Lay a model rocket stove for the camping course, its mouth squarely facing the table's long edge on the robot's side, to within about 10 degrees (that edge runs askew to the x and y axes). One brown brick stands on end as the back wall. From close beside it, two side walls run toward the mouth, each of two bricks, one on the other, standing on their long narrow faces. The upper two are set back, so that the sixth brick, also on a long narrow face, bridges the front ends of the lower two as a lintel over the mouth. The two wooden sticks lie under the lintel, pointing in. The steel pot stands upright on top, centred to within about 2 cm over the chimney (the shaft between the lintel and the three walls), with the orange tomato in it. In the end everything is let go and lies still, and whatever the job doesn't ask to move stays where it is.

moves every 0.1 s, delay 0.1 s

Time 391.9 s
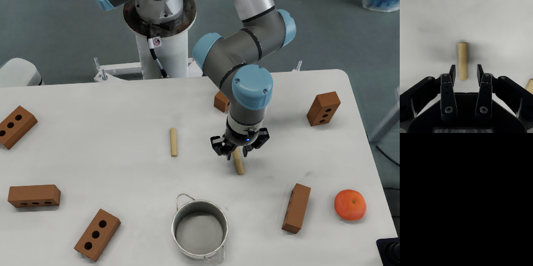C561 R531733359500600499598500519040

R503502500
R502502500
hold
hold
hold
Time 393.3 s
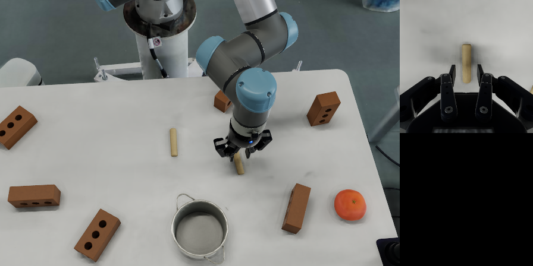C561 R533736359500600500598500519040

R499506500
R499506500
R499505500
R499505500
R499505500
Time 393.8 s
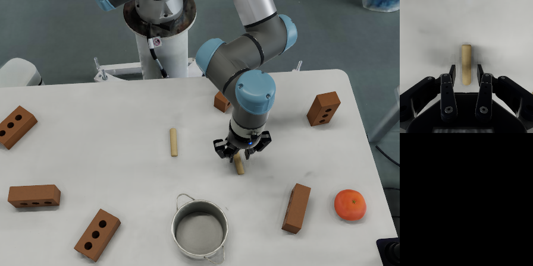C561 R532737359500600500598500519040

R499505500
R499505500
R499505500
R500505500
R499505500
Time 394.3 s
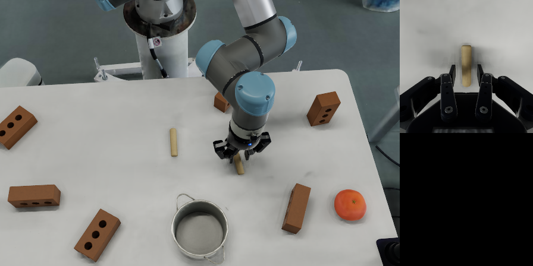C561 R532739359500600500598500519040

R500505500
R499504500
R499503500
R499502500
R499501500500500500460
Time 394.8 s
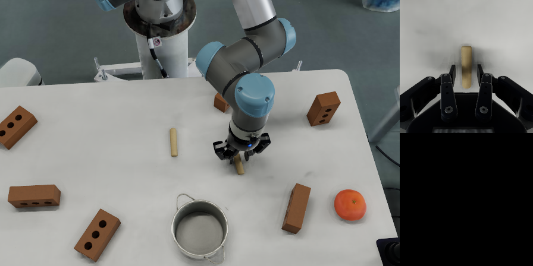C561 R532740359500600500598500519040

R499501500500500500460
R499501500500500500460
hold
R500501500500500500474
R500500500500500500484
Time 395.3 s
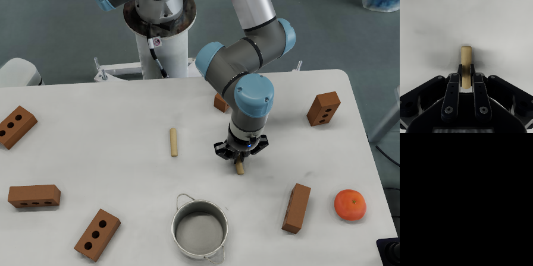C561 R532740359500600500598500519016

R500500500500500500484
R500494500500500500484
R500488501
R500485501
R501486500
R501488499
R501492499
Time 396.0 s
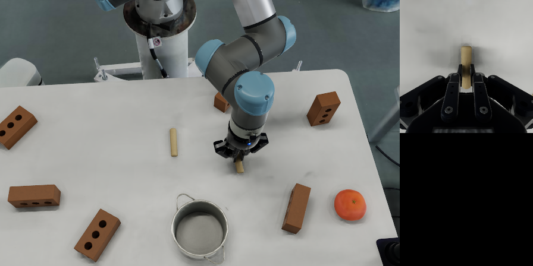C561 R532738359500600500598500519016

R501494499
R501496499
R501496499
R501497499
R501498499
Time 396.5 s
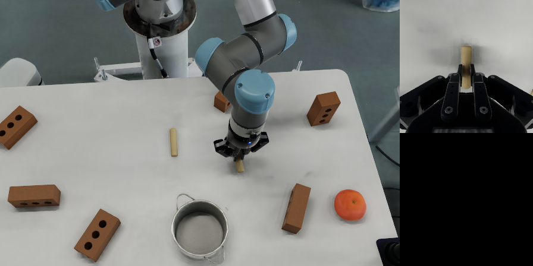C561 R532737359500600500598500519016

hold
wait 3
R478499506500502500490
R430496523500507500490
R385496543501511500490
R395496540500510500490
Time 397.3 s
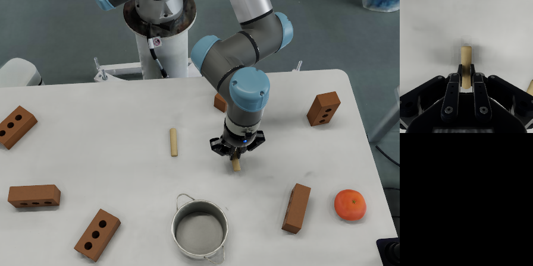C561 R523735361500600499599500516016

R401498544500510500490
R434500532500507500490
R458501522500504500490
R477501513
R488501507
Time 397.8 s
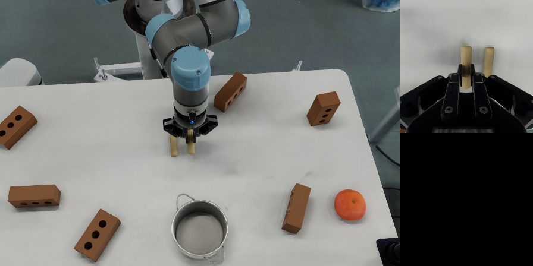C561 R500735372500600500600500508016

R494501504
R497500502
hold
hold
hold
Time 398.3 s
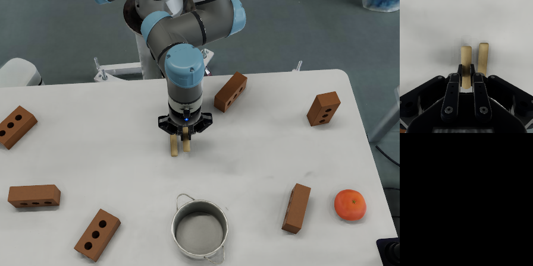C561 R498735373500600500600500508016

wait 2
R501505500
R501510500
R501514499
R500516500
R500513500
R500511500
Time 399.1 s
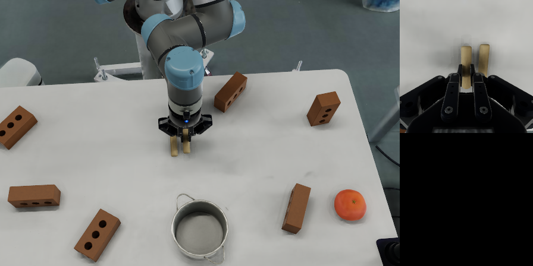C561 R499738372500600499600500508016

R500509501
R500508501
R500507501
R500505501
R500504500
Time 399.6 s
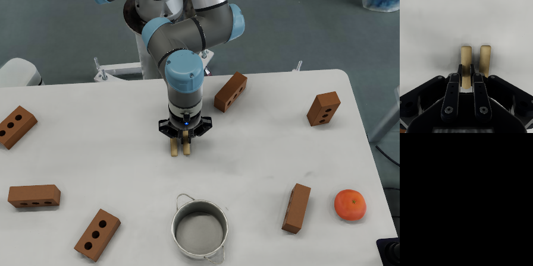C561 R499740372500600499600500508016

R500502500501500500514
R500500500501500500509
R500498500500500500509
R500497500500500500509
R500491500
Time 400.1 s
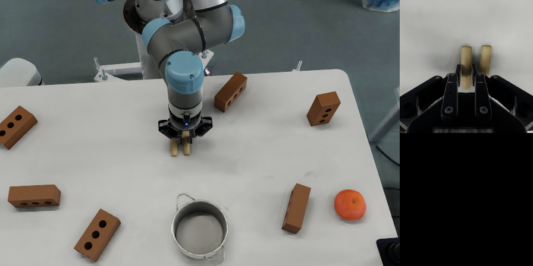C561 R499740372500600500600500508026

R500485500
R500480500
R500478499
R500483499500500500534
R500488499500500500534
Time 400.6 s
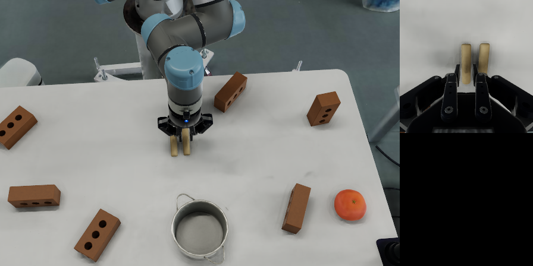C561 R499735373500600500600500508025

R500493499500500500534
R500496500500501500534
R500497500500501500520
R500498500500501500505
hold
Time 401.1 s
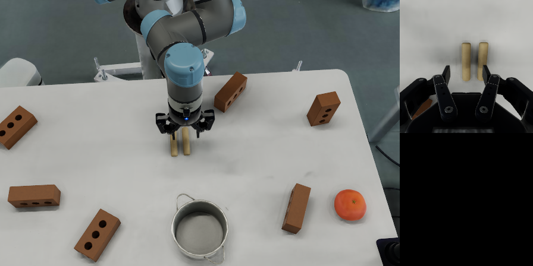C561 R499734373500600500600500507059

hold
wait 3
R503500496
R512497487500502500500
R526494472500504500500
R543491457500508501500
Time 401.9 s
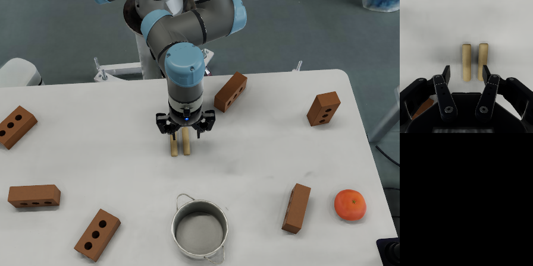C561 R500733371500600500600500506059

R560487442500511501500
R576484430500514501500
R590483423500516500500
R600483420500518500500
R580488439500514500500
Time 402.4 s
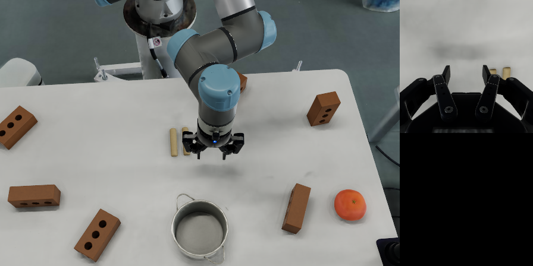C561 R520728351500600499600500492059

R583489442501515500500
R585491446501515500500
R590491448501516500500
R592492452500516500500
R585494459500515500500
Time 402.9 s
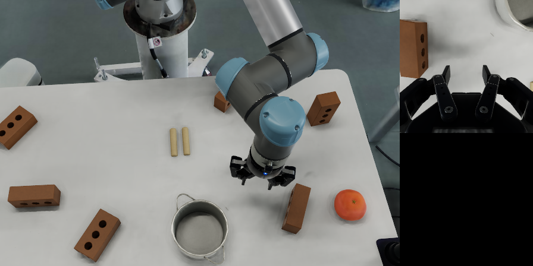C561 R546724333500600500597500476059

R573496468500512500500
R554498478500509500500
R536500486500506501500
R521501493500503501500
R511502497
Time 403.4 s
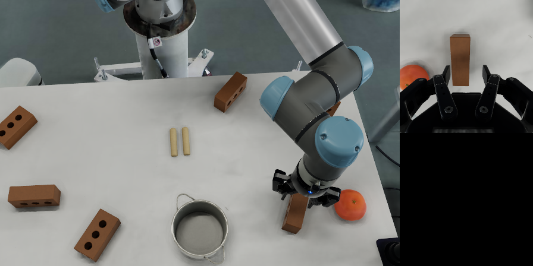C561 R564723325500600500594500466059

R506502499
R503503500
R502503500
R501502501
hold
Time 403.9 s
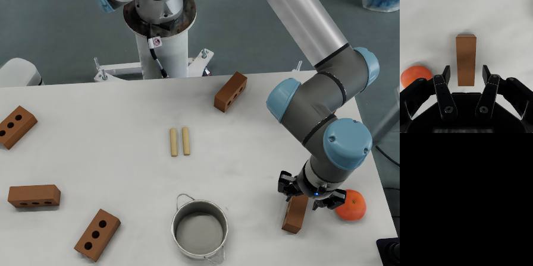C561 R565723324499600500594500465059

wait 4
R499506500
R499512500
R500516499
R500519499
R500520499
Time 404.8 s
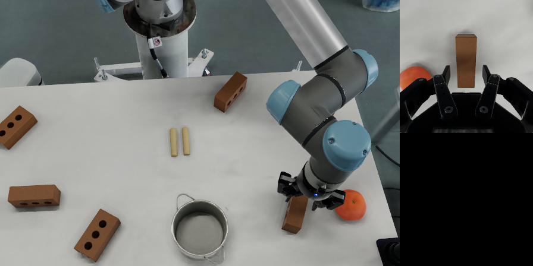C561 R565726325499600500594501466059

R500519499
R500517499
R500516499
R500514500
R500513500
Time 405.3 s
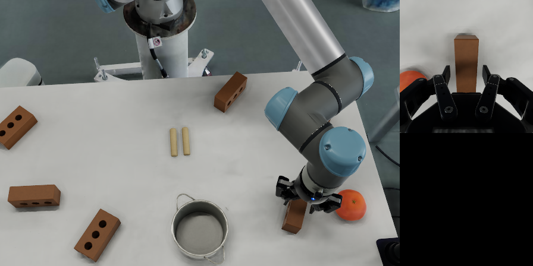C561 R565731324499600500594501466059

R500512500
R500509499
R500508499500500500492
R500506499500500500492
R500505499500500499460
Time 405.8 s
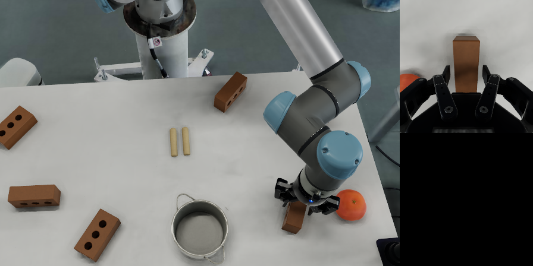C561 R565734324499600500594501466059

R500503500500500499460
R500502500500500499460
R499501500500501500460
R499500499500501500463
R499500499500501500463
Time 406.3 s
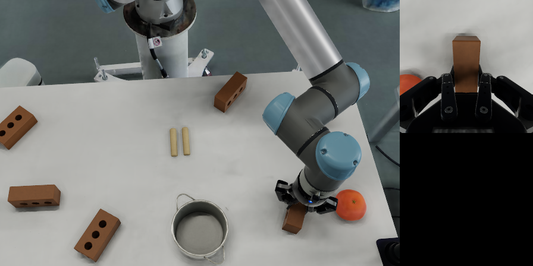C561 R565735325500600500594500466037

R499494499500500500463
R499488499
R499484499
R499484499
R500486499
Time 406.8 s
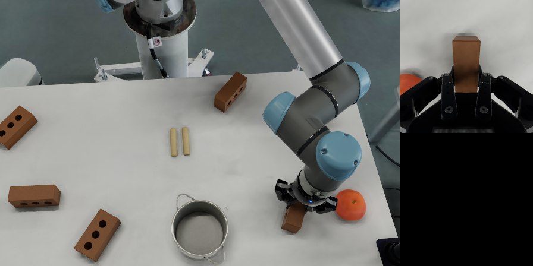C561 R565733325499600500594501465037

R500490499
R500493499
R500495499
R500495498
R500496498
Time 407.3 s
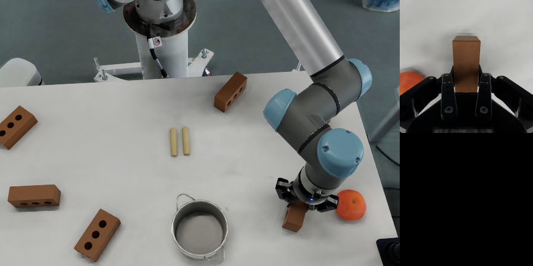C561 R565732325499600500594500466037

R500497499
hold
hold
hold
hold
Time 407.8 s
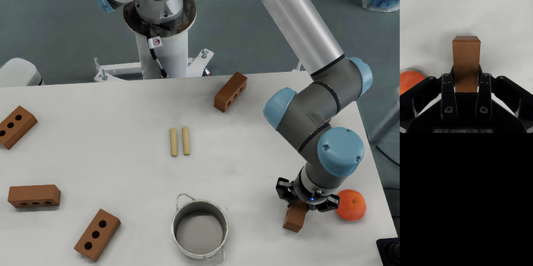C561 R565730324500600500594500466037

hold
R496501502
R484499507500497500490
R465498516500493500490
R444496527500488500490
R424495540500483500490
R407496553500480500490
R397498565500477500490
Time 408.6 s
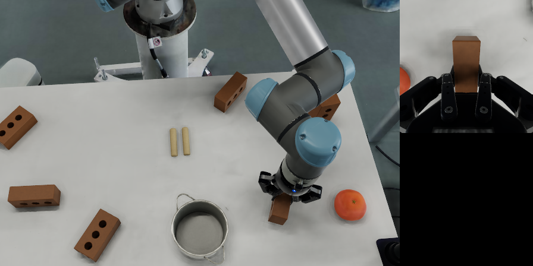C561 R550729331500600500597500476037

R392500574500476500490
R417501559500482500490
R420504562500482500490
R428506560500484500490
R434507558500485500490
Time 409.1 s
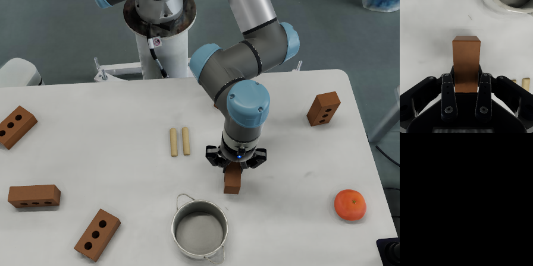C561 R523729351500600500600500497037

R447506548500488500490
R464505534500492500490
R478503521500495500490
R489502511
R494501506
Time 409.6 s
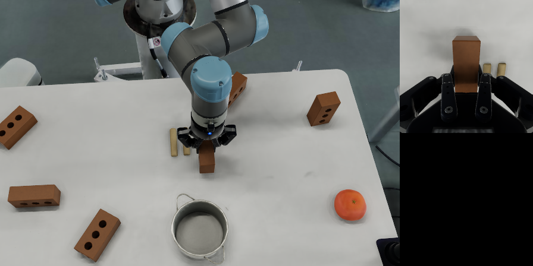C561 R510731362500600499600500507037

R497501503
R499501502
hold
hold
hold
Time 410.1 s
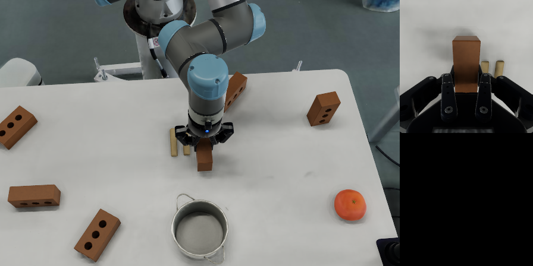C561 R510731363500600499600500507037

hold
R497503502
R493507505
R490511508
R490511507
R493510505
R496508503
R498506502
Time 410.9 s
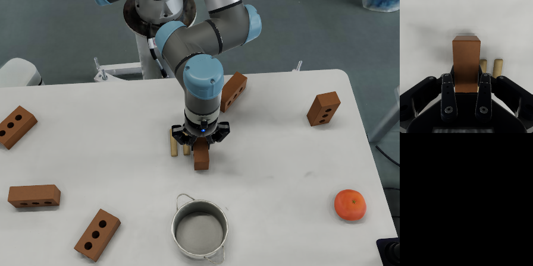C561 R508733365500600499600500507037

R498505501
R499504501
R499502500501500501514
R499500500501500501510
R499498500501500501510
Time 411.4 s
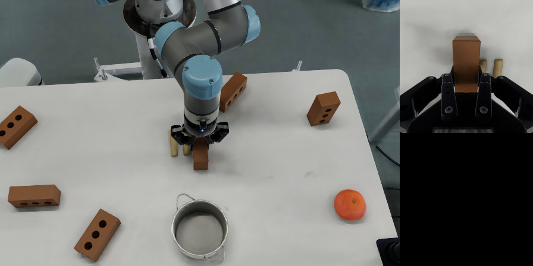C561 R507734365500600500600500507037

R500496500500500500510
R500491500500500500519
R500485500500500500512
R500480499500500500512
R500477499500500500512
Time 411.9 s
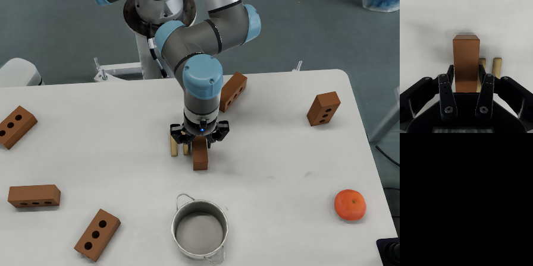C561 R507732365499600500600501507057

R500475499
R500478499
R500478499498493497500
R501479499495487494500
R501479499493480491500
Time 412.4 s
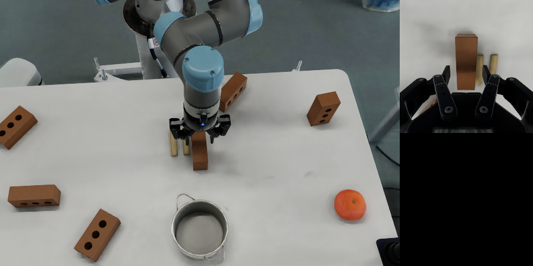C561 R507726365501600499599500510059

R501479499492476489500
R501479499492474488500
R501478499491473488500
R500483500493479491500
R500488500495486494500
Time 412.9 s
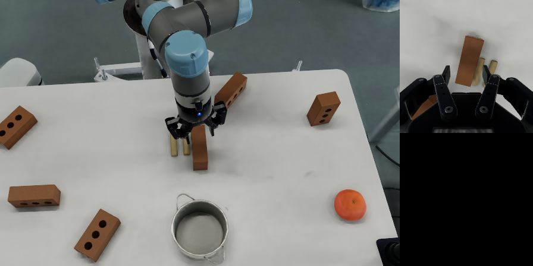C561 R508720365513599493593490535059

R500493500497492496500
R500496500498496498500
R500498500
hold
hold
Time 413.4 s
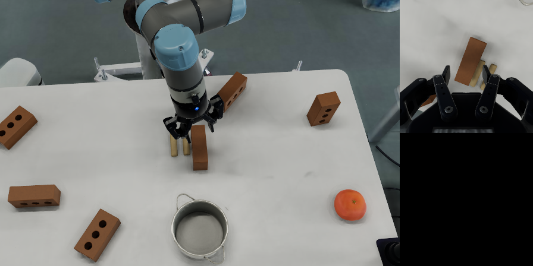C561 R508718365517598491590488542059

hold
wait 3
R506500500500498499500
R523500499499491496500
R549500500497480492500
R580499503494467487500
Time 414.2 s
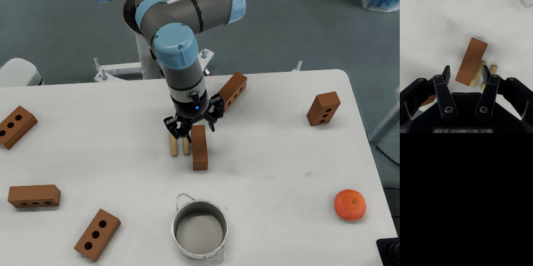C561 R510718365519598491588487545059

R609496508490455482500
R632493517487445477500
R608493516489455481500
R616490526487451479500
R620487536484448476500
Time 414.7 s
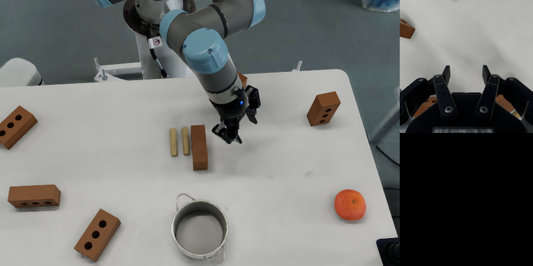C561 R539716367538592495559480578059

R628483548481443473500
R601486541485454478500
R597484547484455478500
R587484549485458479500
R578485548485462480500
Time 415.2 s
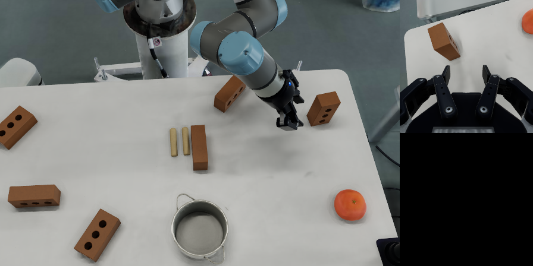C561 R575712380561579507504488599059

R562488541488469483500
R542492529492479488500
R525495518495487493500
R513498510497493496500
R507499505499496498500
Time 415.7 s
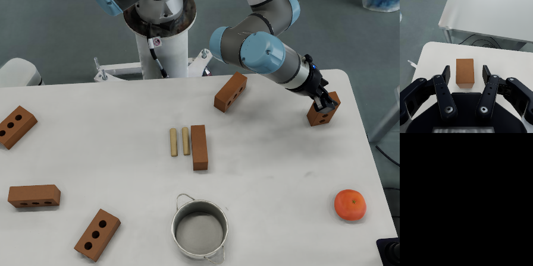C561 R590708390568571516478500597059

R504500503
R502501501
hold
hold
hold
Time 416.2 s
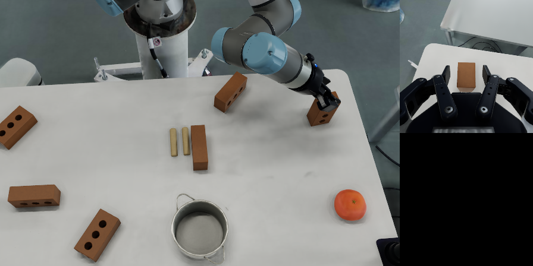C561 R591708390569570517476500597059

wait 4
R500505500
R500511500
R500517500
R499522500
R499523501
R499524501
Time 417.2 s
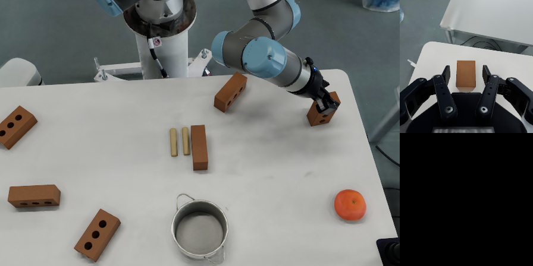C561 R591712390569571517476500597059

R500525501
R500525501
R500526500
R500525500
R500520501500500500492
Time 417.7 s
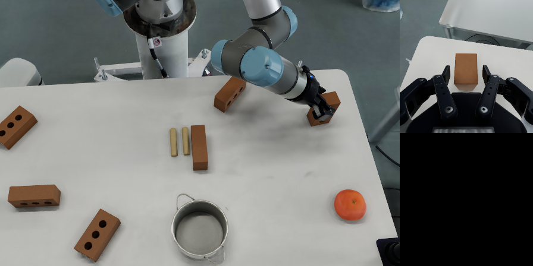C561 R591720390569571517476500597059

R500515501500500500492
R500510501500500500460
R500506501500500500460
R500504501500500500460
R500502501500500500460
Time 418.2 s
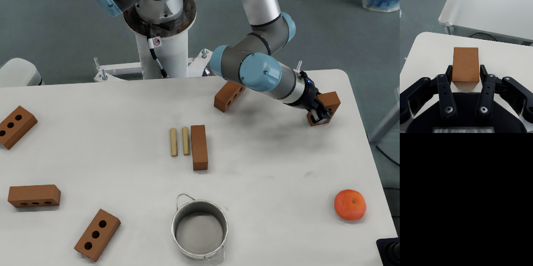C561 R591723390569571517476500597037

R500501501500500500463
R499501501500500500463
R499495501500500500463
R499489501
R499485501
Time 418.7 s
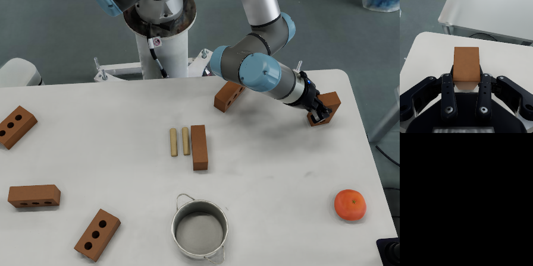C561 R590723390569571517476500597037

R496481499503505505490
R494480497507510510490
R491480496510514515490
R489480496512517518490
R487480496513519520490
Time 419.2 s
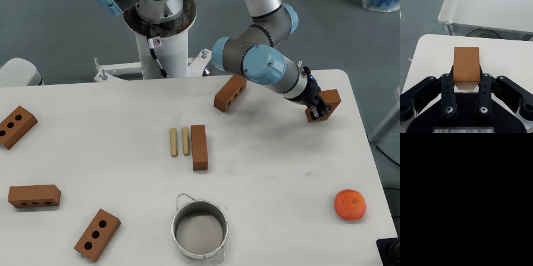C561 R589719390563576516485492598037

R486480496514519520490
R486480495514520520490
R486480495515520520490
R486480496515520521490
R486480496515520521490
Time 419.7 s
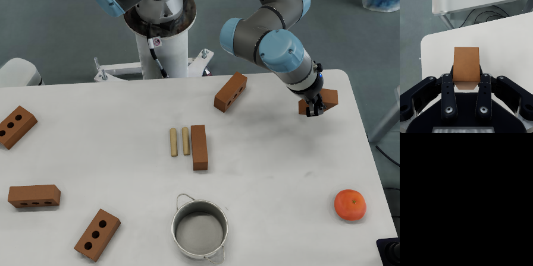C561 R585714389549585517508476597037

R486480496514520521490
R486480496514520521490
R486480496514520521490
R486479496514520521490
R486479496515520521490
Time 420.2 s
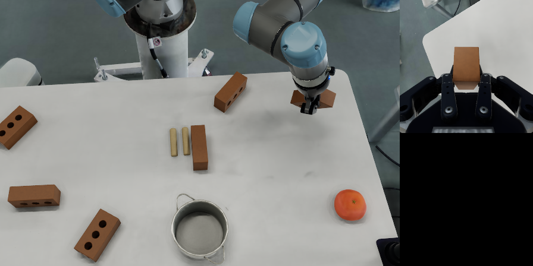C561 R580710388534591522534466588037

R485479497515520521490
R485481497515520521490
R485481496515520521490
R485481496515520521490
R485481496515520521490
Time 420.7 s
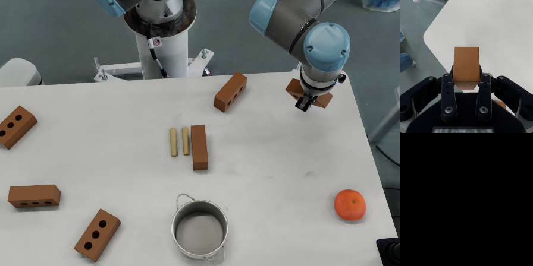C561 R576704387519593532559463572037

R485481496515520521490
R485481496515520521490
R485481496515520521490
R485481496515520521490
R489485497511515516490
